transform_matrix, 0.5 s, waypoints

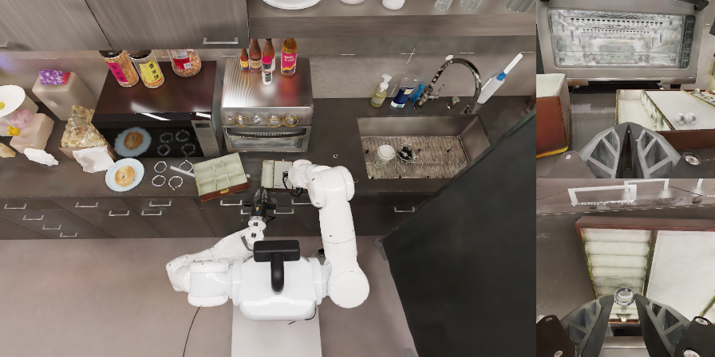R 523 -120 46, 47 -3 -88, 6 100 0, 22. L 462 48 29, 99 -13 -6, -13 -99 0, 0. Camera -128 20 1253, 47 0 -88, -1 -100 -1
right matrix: -0.883 0.057 0.467 0.523 0.051 0.998 -0.025 -0.120 -0.467 0.002 -0.884 0.046; gripper: 0.022
left matrix: 0.064 -0.134 0.989 0.462 -0.005 -0.991 -0.134 0.048 0.998 0.003 -0.064 0.029; gripper: 0.000

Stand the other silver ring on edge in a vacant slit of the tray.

right matrix: -0.883 0.056 0.467 0.524 0.050 0.998 -0.025 -0.119 -0.467 0.001 -0.884 0.038; gripper: 0.015
left matrix: 0.068 -0.133 0.989 0.462 -0.008 -0.991 -0.133 0.048 0.998 0.001 -0.069 0.026
